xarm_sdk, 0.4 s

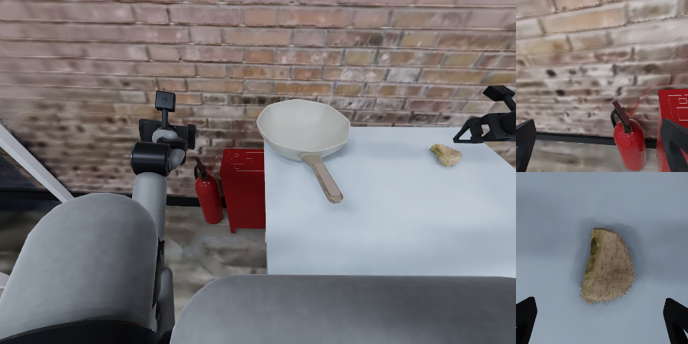R 562 -556 111, 51 5 -86, 10 -100 -1, 89. L 581 310 124, 92 19 -35, 12 -97 -21, 89. Base. Camera 63 60 478, 70 0 -72, 1 -100 0
right.set_servo_cartesian([561.8, -555.7, 111.2, -179.6, -31.0, 5.3])
right.set_gripper_position(841)
left.set_servo_cartesian([580.7, 309.6, 123.5, -149.0, -66.0, -21.5])
left.set_gripper_position(842)
base.move(0.0, 0.0, 0.0)

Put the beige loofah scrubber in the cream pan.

right.set_servo_cartesian([549.9, -564.6, 88.0, -180.9, -38.0, -4.2])
left.set_servo_cartesian([580.6, 309.7, 123.4, -149.1, -65.9, -21.4])
